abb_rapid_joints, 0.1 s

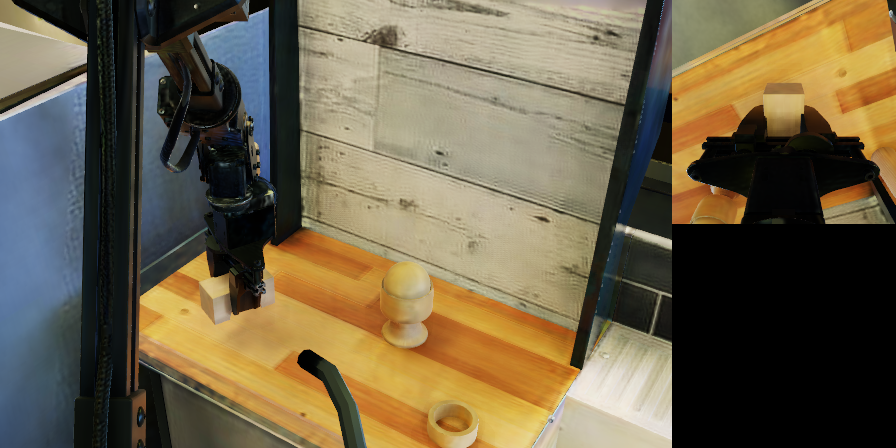R joints 35 34 7 1 49 56, 299 211 51, -1 -2 -100, 37 93 -2, 29. Camera -125 -213 507, 67 50 -55, 59 -81 0
MoveAbsJ [35.3,33.8,6.8,1.0,48.7,56.1], vmax, fine, tool0;
g_MoveTo 29.1;

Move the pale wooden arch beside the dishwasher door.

MoveAbsJ [32.1,31.9,10.7,1.0,45.6,45.2], vmax, fine, tool0;
g_MoveTo 18.2;
